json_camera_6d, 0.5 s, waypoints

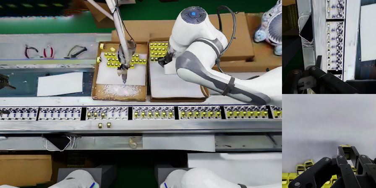R 139 -128 765, -1 27 96, -100 5 -3, 17. L -483 25 582, 0 30 95, 0 -95 30, 88. Camera 762, -1 -29 -96
{"right": {"position": [0.139, -0.128, 0.765], "rotation": [0.051, 0.961, -0.273, -0.999, 0.045, -0.027], "gripper": 0.017}, "left": {"position": [-0.483, 0.025, 0.582], "rotation": [-1.000, 0.005, 0.003, -0.004, -0.955, 0.297], "gripper": 0.088}}

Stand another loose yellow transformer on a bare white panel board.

{"right": {"position": [-0.001, 0.015, 0.716], "rotation": [0.023, 0.957, -0.290, -1.000, 0.022, -0.008], "gripper": 0.000}, "left": {"position": [-0.483, 0.025, 0.582], "rotation": [-1.000, 0.004, 0.003, -0.003, -0.955, 0.297], "gripper": 0.088}}
